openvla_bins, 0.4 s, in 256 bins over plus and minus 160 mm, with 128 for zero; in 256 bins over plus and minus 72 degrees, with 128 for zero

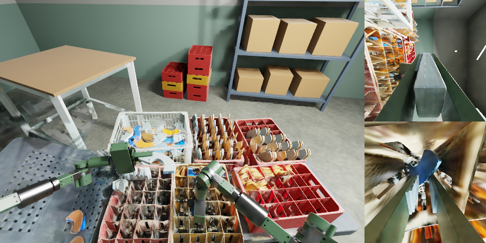R 77 420 814, 1 74 68, 13 -67 73, 18. L -144 150 771, 98 -10 15, 1 -79 -62, 12. Base. Camera 908, -1 -79 -62

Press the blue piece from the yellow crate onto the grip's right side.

127 130 127 126 124 125 47 128 128 128 128 128 128 0 128 128 128
